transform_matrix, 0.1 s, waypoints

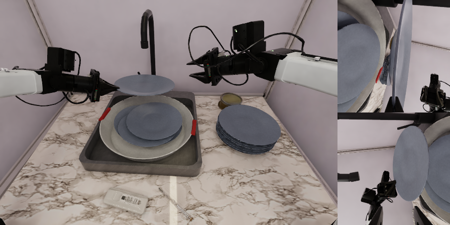R 447 -79 314, 50 79 -35, -19 -29 -94, 37. L 461 195 226, 45 -80 -39, 31 -26 91, 3. Camera -79 1 563, 77 -1 -64, 0 -100 2
right matrix: 0.841 -0.195 0.505 0.447 -0.541 -0.294 0.788 -0.079 -0.005 -0.936 -0.353 0.314; gripper: 0.037
left matrix: 0.834 0.313 0.454 0.461 0.535 -0.263 -0.803 0.195 -0.132 0.913 -0.387 0.226; gripper: 0.003

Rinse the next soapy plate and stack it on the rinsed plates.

right matrix: 0.835 -0.180 0.520 0.453 -0.550 -0.285 0.785 -0.067 0.007 -0.941 -0.337 0.320; gripper: 0.038
left matrix: 0.855 0.232 0.465 0.458 0.513 -0.238 -0.825 0.192 -0.080 0.943 -0.322 0.257; gripper: 0.000
